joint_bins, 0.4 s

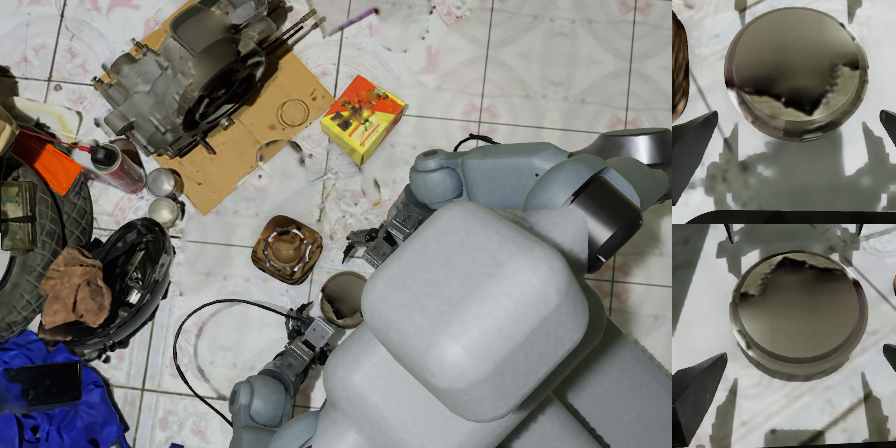R joints -70 54 -15 86 -16 4 -44, 159 -35 44, -9 67 -74, 99 14 1, 100. L joints 85 -52 5 -91 14 -1 34, 145 61 43, 10 -66 -74, -99 -14 0, 100. Camera 78 116 1739, 12 -11 -99, -69 -72 0

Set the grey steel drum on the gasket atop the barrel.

133 141 123 107 122 135 134 255 119 116 134 148 134 121 125 255
